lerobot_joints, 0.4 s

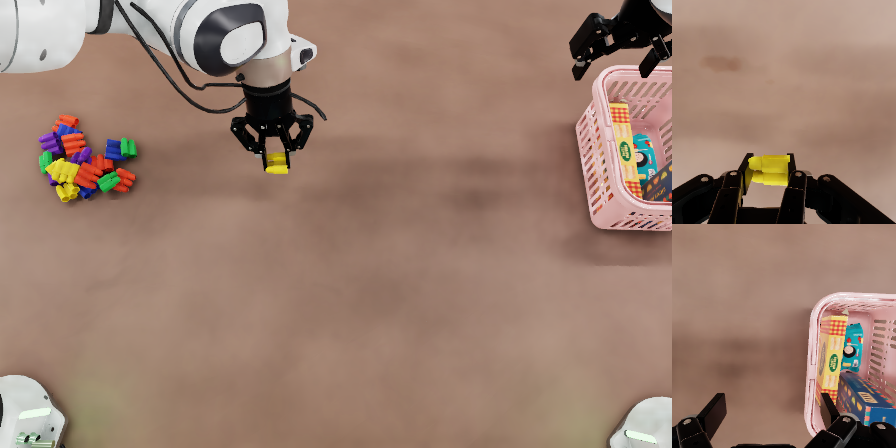R joints 8 -5 8 -122 0 117 14, 496 -382 282, -1 -2 -100, 6 -100 2, 91. L joints -20 37 -22 -97 -1 118 -43, 449 120 81, -33 -3 -94, 7 -100 1, 37. Camera -2 0 892, 38 1 -93, 3 -100 0
{"right_j1.pos": 7.7, "right_j2.pos": -4.6, "right_j3.pos": 8.0, "right_j4.pos": -122.4, "right_j5.pos": -0.1, "right_j6.pos": 116.7, "right_j7.pos": 13.5, "right_grip.pos": 100, "left_j1.pos": -20.2, "left_j2.pos": 36.9, "left_j3.pos": -21.6, "left_j4.pos": -97.4, "left_j5.pos": -0.5, "left_j6.pos": 117.5, "left_j7.pos": -42.8, "left_grip.pos": 40}

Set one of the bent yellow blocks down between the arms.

{"right_j1.pos": 9.7, "right_j2.pos": -4.9, "right_j3.pos": 10.3, "right_j4.pos": -128.2, "right_j5.pos": 1.6, "right_j6.pos": 123.1, "right_j7.pos": 18.2, "right_grip.pos": 100, "left_j1.pos": -26.5, "left_j2.pos": 48.4, "left_j3.pos": -21.6, "left_j4.pos": -82.3, "left_j5.pos": 0.1, "left_j6.pos": 111.2, "left_j7.pos": -46.0, "left_grip.pos": 0}
